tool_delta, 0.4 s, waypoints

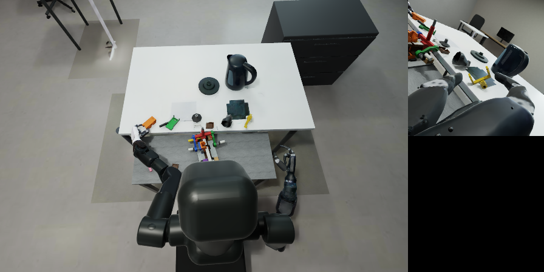R 374 939 322, -68 3 74, 62 -51 59, 43, tips -2 95 168, -4 159 182, -10 98 117, -31 99 119, -48 100 120. L -393 1073 533, 48 62 63, -80 0 60, 39, tips -7 107 159, -6 170 168, 8 110 110, 33 113 109, 41 114 111. Camera 1092, -1 92 40, 100 2 0

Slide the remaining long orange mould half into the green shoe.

R500500500500500500506t500500500i500500500 L472501476499500500461t500500500
